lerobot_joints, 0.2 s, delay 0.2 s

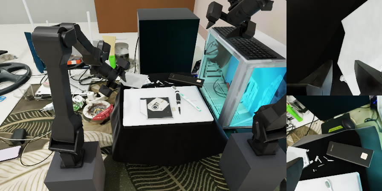R joints 10 74 83 -55 -7 28, 336 -230 283, 65 24 -72, -12 -91 -41, 86. L joints -12 104 55 -8 22 -61, 392 158 27, 42 -48 -77, 52 -57 64, 23. Camera -363 105 518, 80 -5 -60, -7 -100 -1
{"right_j1.pos": 9.7, "right_j2.pos": 74.2, "right_j3.pos": 83.0, "right_j4.pos": -55.4, "right_j5.pos": -7.4, "right_j6.pos": 28.3, "right_grip.pos": 100, "left_j1.pos": -12.1, "left_j2.pos": 103.8, "left_j3.pos": 55.0, "left_j4.pos": -7.5, "left_j5.pos": 22.2, "left_j6.pos": -60.9, "left_grip.pos": 27}

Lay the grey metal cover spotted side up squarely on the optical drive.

{"right_j1.pos": 12.9, "right_j2.pos": 75.3, "right_j3.pos": 85.6, "right_j4.pos": -58.8, "right_j5.pos": -8.5, "right_j6.pos": 36.8, "right_grip.pos": 100, "left_j1.pos": -12.6, "left_j2.pos": 105.6, "left_j3.pos": 55.5, "left_j4.pos": -6.0, "left_j5.pos": 21.9, "left_j6.pos": -61.5, "left_grip.pos": 27}
